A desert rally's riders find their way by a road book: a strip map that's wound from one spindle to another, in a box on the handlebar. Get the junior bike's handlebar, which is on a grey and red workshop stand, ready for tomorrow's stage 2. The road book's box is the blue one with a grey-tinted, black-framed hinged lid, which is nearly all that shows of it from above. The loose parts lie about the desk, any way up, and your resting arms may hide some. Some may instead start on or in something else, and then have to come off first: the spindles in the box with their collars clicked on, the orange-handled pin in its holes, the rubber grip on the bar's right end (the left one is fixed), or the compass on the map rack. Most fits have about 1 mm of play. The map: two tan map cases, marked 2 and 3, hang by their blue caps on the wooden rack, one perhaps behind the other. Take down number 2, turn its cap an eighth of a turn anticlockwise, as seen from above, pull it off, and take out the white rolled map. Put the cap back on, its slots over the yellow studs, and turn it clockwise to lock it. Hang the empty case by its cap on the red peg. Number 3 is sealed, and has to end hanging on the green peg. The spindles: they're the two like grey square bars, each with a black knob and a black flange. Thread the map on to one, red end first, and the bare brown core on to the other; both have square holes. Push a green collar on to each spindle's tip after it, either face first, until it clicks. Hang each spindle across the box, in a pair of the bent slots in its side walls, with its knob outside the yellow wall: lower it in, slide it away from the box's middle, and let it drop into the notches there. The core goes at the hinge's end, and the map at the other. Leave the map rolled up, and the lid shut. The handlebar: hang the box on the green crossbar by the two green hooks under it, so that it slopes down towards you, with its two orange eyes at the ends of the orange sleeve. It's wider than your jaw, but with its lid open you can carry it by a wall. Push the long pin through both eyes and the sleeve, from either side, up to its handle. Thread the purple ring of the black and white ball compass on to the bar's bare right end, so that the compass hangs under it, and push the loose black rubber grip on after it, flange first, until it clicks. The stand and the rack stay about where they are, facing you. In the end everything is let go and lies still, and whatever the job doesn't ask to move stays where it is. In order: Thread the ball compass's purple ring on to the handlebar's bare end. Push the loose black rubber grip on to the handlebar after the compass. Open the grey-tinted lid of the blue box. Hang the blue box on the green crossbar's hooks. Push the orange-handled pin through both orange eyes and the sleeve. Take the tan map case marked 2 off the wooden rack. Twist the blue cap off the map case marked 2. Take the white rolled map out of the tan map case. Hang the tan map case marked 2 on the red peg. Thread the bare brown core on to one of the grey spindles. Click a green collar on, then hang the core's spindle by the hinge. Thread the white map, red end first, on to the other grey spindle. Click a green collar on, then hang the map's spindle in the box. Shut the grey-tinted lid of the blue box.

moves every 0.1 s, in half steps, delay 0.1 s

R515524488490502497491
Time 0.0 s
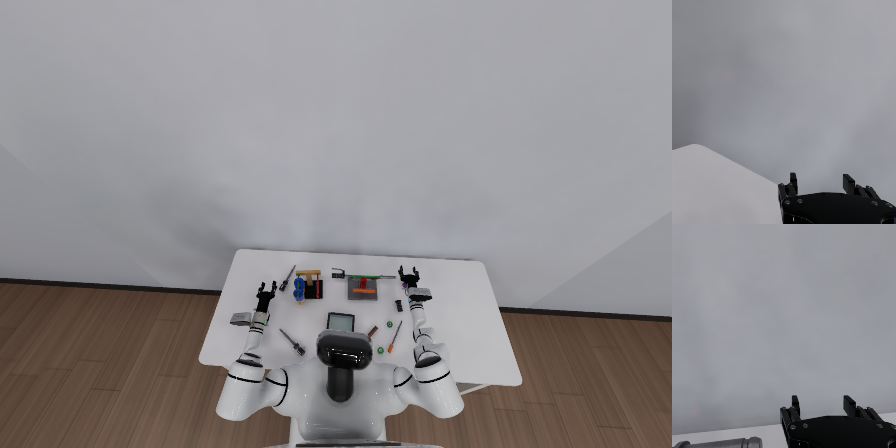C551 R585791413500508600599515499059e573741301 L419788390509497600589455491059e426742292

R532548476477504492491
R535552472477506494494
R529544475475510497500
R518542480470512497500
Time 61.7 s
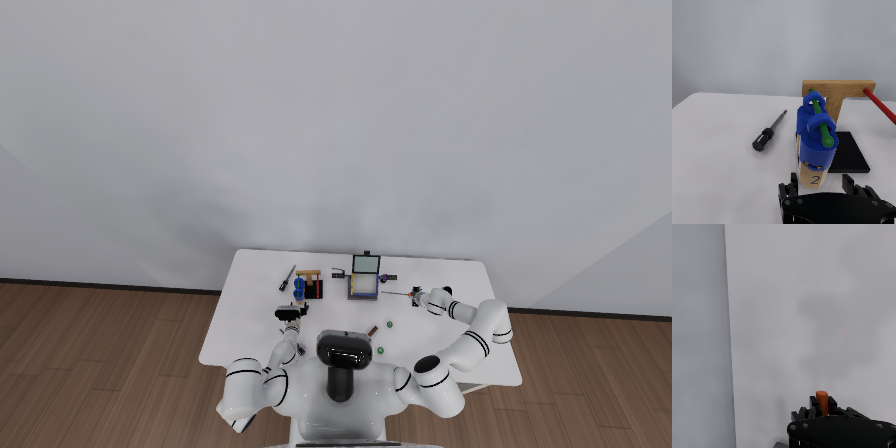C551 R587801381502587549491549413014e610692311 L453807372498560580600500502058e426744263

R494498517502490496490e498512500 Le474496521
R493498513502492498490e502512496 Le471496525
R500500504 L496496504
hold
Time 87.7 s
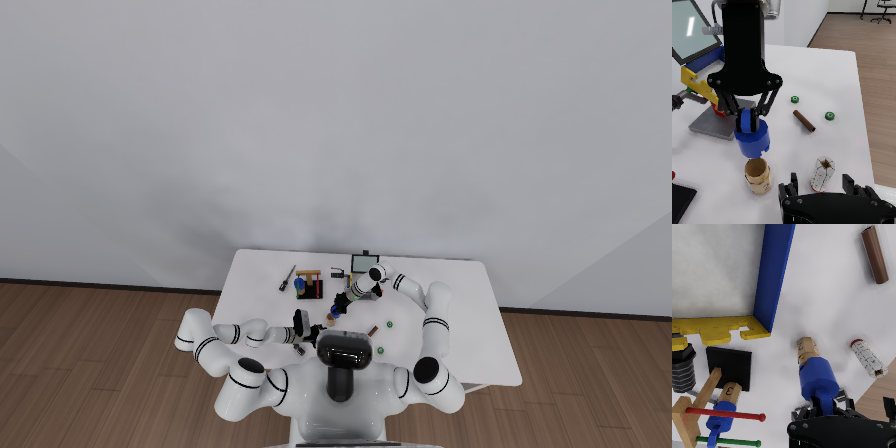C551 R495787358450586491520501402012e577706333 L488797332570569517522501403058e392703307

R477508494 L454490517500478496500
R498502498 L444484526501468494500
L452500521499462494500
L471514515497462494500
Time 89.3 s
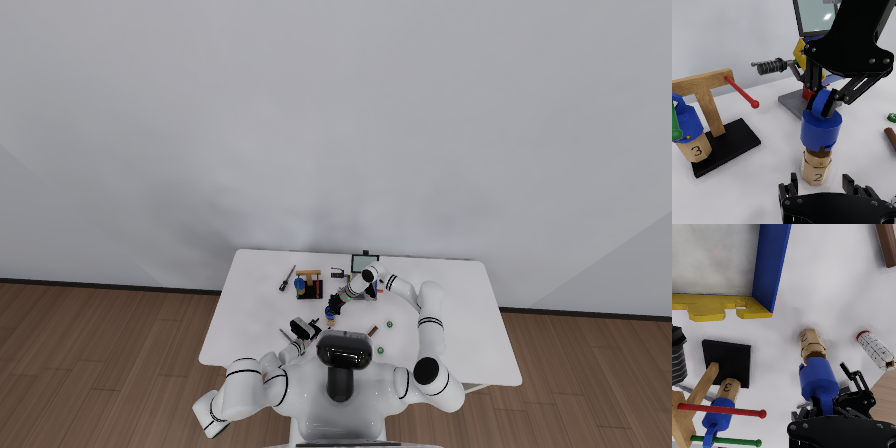C551 R488789357450586491519501402012e571707334 L484809349547561564581500441058e411737259

L511512505500494500500
L513510505500494500500
L508506503
L504502502
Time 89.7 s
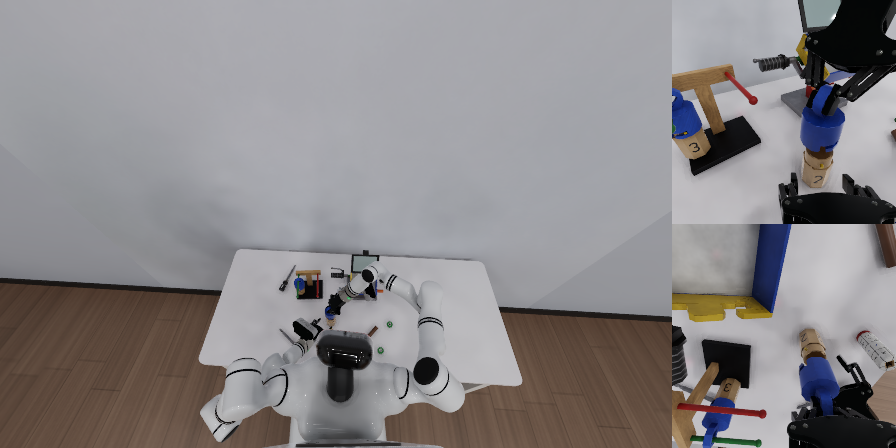C551 R488789357450586491519501402012e571707334 L485811350544561566583500444058e416739258

hold
hold
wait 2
L513514513
L520524522500502498500
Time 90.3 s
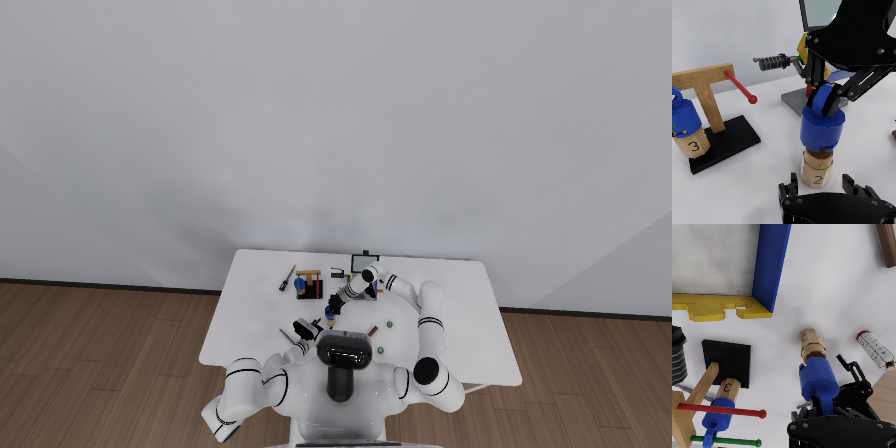C551 R488789357450586491519501402012e571707334 L485812350544562566583500444058e418740258

L527520523
L518512518502504498500
L518510514
L514510515
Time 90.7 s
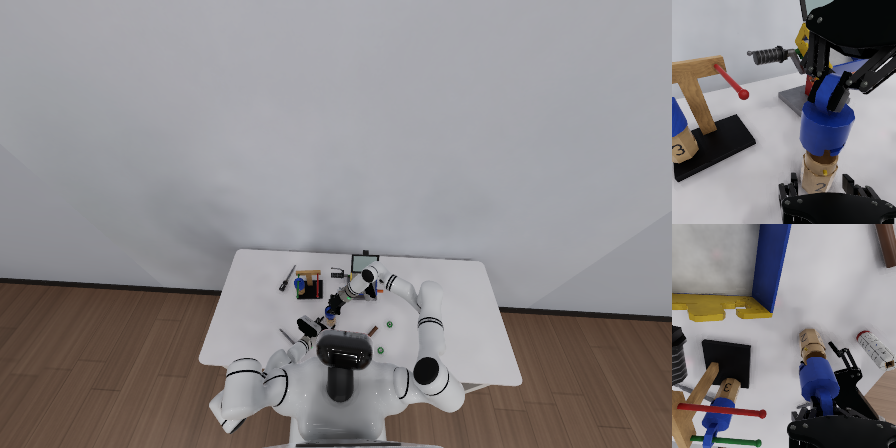C551 R488789357450586491519501402012e571707334 L489816353545561565582500443058e420742262

L513508513
L511506513
L509504509
L509504509
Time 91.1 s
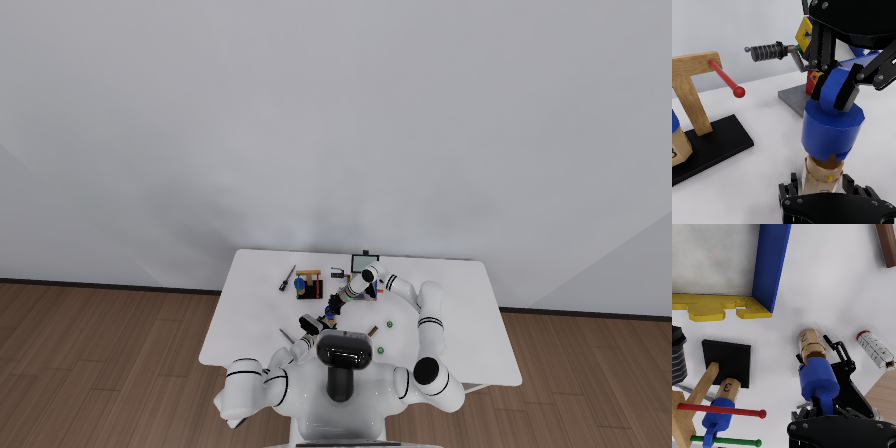C551 R488789357450586491519501402012e571707334 L491818356545561565582500443058e423743265

L509506509
L509506509
L507502507500500500460
L504498504500500500460
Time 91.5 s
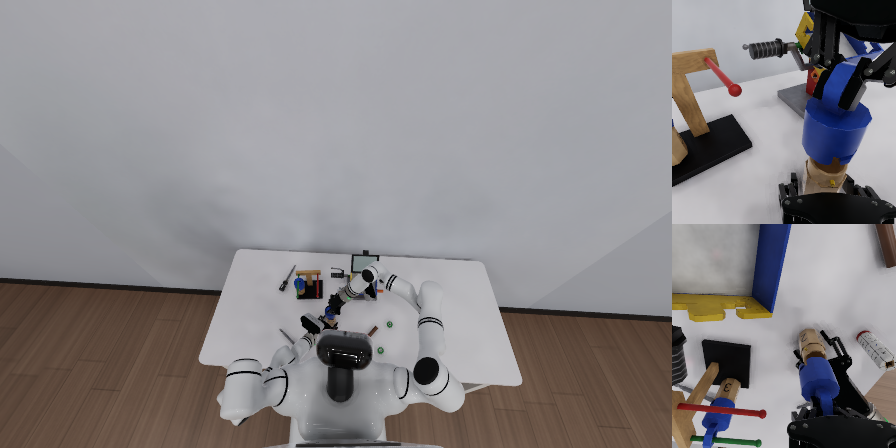C551 R488789357450586491519501402012e571707334 L492819358545561565582500443052e424744267

L502498502500500500460
L502498500500500500460
L502498500500500498460
L502498500500500498460
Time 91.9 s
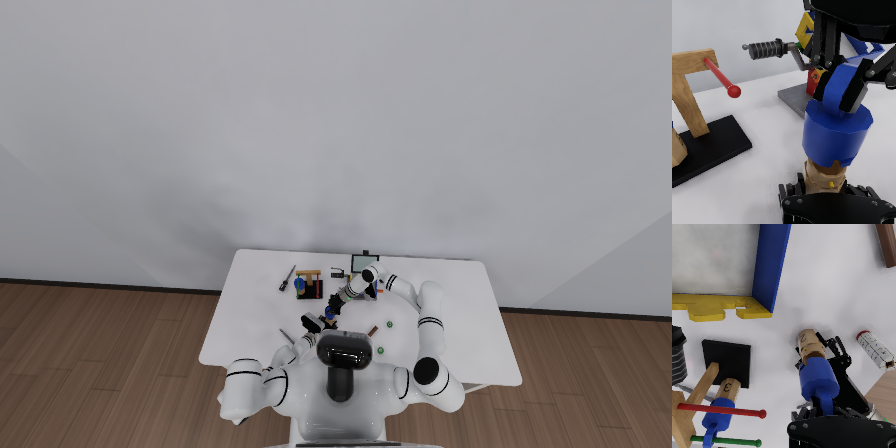C551 R488789357450586491519501402012e571707334 L492819358545561565582500443042e424744267

hold
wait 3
R500516498502502500490
R502528496
R501526494500502500490
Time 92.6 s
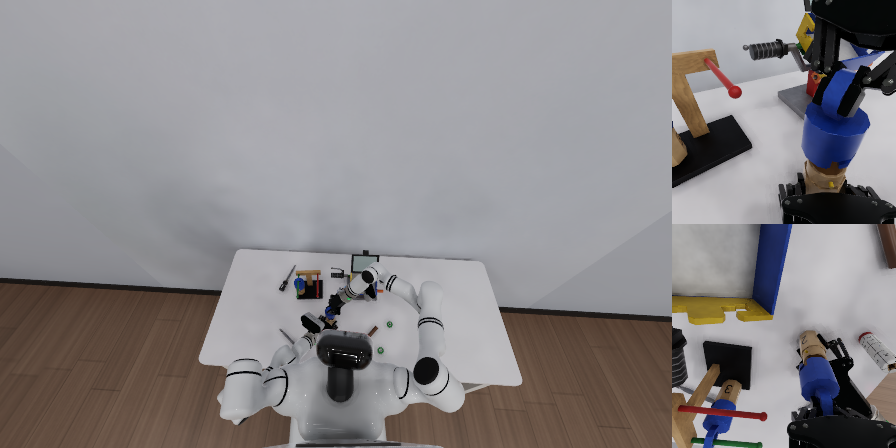C551 R488790357451587492519502402012e571708333 L492819358545561565582499443042e424744267

R500520496
R500518500
R500514500
R498514500
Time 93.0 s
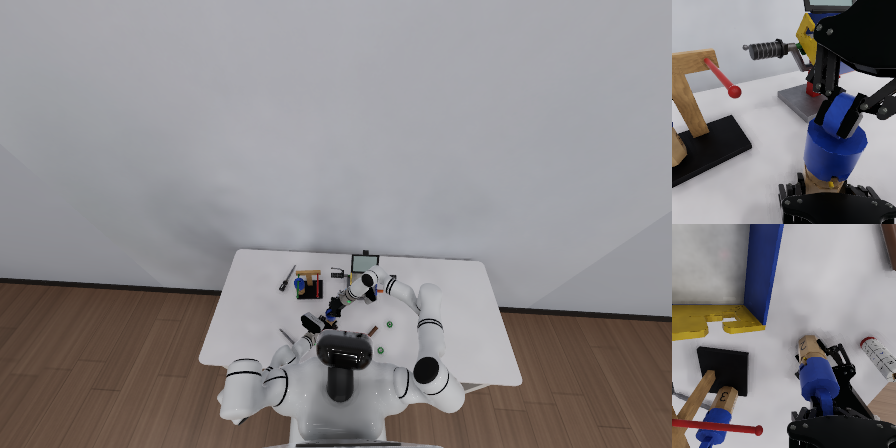C551 R489794357451587492518502402012e571710333 L492819358546561565582499443042e424744267

R500516500
R500518500
R500516500
R498512500
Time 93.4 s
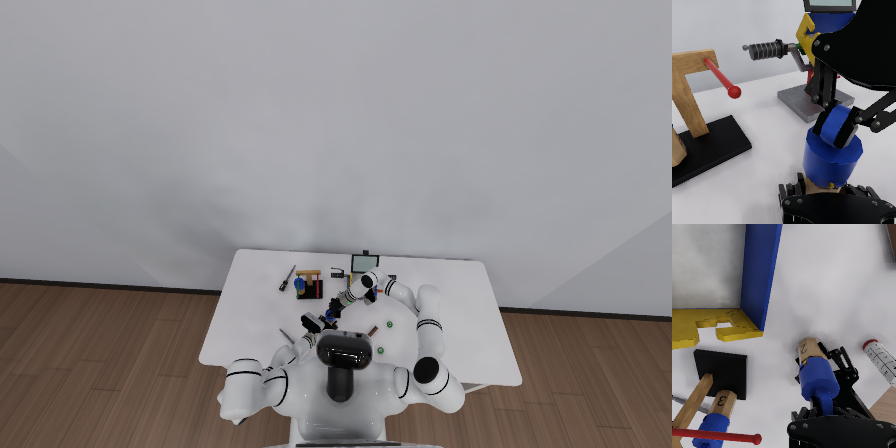C551 R489797357451587492518502402012e571711332 L492819358546561565582499443042e424744267

R498506500
hold
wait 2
R500502502500518500490
R500502502500532500490
